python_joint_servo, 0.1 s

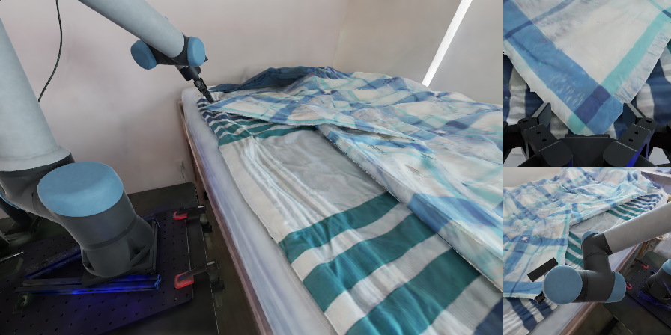R joints -129 -83 109 -135 -113 49, 469 -333 247, -2 -50 -87, -100 3 0, 85. Camera -380 -212 466, 77 -29 -57, -34 -94 1
arm.servo_j([-2.251, -1.448, 1.899, -2.354, -1.979, 0.853])
arm.gripper.move(0.085)

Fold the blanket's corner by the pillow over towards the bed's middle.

arm.servo_j([-2.250, -1.448, 1.903, -2.356, -1.979, 0.854])
arm.gripper.move(0.047)
